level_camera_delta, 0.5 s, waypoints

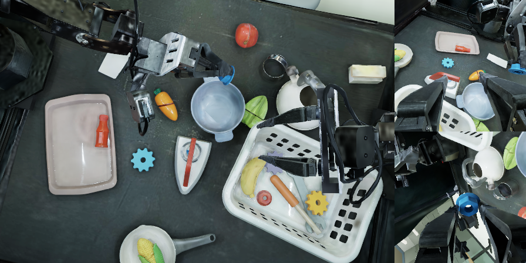R 47 529 188, 88 45 -17, -39 87 29, 26. L 111 509 67, -94 35 2, -7 -25 97, 42. Camera 753, 1 99 16, 100 -1 0

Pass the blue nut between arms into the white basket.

R486441452497506455496 L477465543504519535501
